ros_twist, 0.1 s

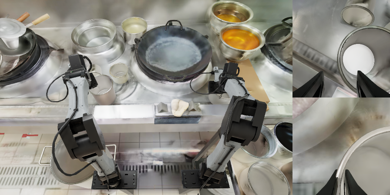R 449 -321 99, 52 0 -86, -1 -100 -1, 10. L 407 357 204, 49 26 -83, 49 -87 1, 44. Camera -111 40 859, 56 2 -83, -1 -100 -3

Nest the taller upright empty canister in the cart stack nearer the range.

right_twist: {linear: {x: -0.010, y: 0.001, z: 0.005}, angular: {x: 0.02, y: 0.04, z: 0.00}}
right_gripper: {position: 0.000}
left_twist: {linear: {x: 0.000, y: 0.000, z: 0.000}, angular: {x: 0.00, y: 0.00, z: 0.00}}
left_gripper: {position: 0.044}
